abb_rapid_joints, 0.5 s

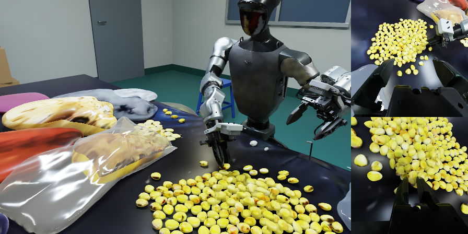R joints -75 8 37 45 -3 34 35, 340 143 38, 31 64 -71, 95 -24 20, 15. L joints -4 48 54 -42 1 86 -83, 217 286 164, 75 -30 -59, -33 -94 5, 82. Camera 847 510 438, -61 -69 -38, -75 66 0
T_ROB_R: MoveAbsJ [-74.6,8.0,37.2,44.9,-2.7,34.4,34.9], vmax, fine, tool0;
T_ROB_R: g_MoveTo 15.2;
T_ROB_L: MoveAbsJ [-4.2,48.0,54.5,-42.4,0.6,85.7,-82.6], vmax, fine, tool0;
T_ROB_L: g_MoveTo 81.8;

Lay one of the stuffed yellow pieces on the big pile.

T_ROB_R: MoveAbsJ [-77.9,12.4,34.8,55.1,-2.0,29.4,31.3], vmax, fine, tool0;
T_ROB_R: g_MoveTo 12.2;
